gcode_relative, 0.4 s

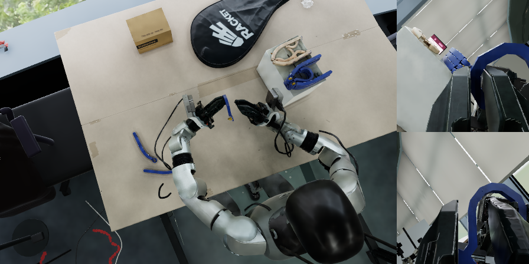R 331 2 190, 49 69 54, 80 -10 -60, 18. L 370 34 167, 25 -89 37, -69 10 72, 8. Camera 172 190 942, 17 -7 -98, -36 -93 0

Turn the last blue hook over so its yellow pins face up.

T1 G91 G1 X0.3 Y1.6 Z0.6 A0.0 B0.1 C0.1 S17.7
T2 G91 G1 X-11.4 Y5.7 Z-16.8 A16.3 B-1.4 C-0.6 S0.0
